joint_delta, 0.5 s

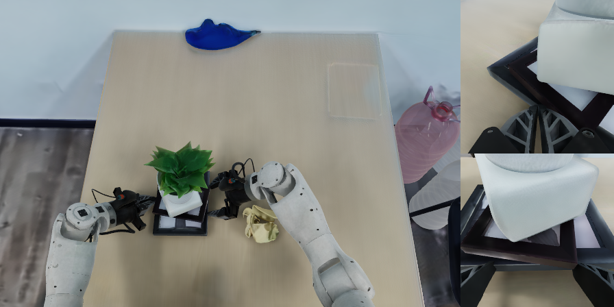R joints -53 -84 54 -57 -11 12 66, 459 103 25, -2 78 -63, 100 1 -1, 80. L joints 85 -46 -84 -76 -15 10 -56, 455 282 25, 50 -64 -59, -79 -62 0, 0. Camera 20 28 1194, 46 2 -89, 2 -100 -1

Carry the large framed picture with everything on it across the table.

R500497503452505526510500 L509506490457480521482500
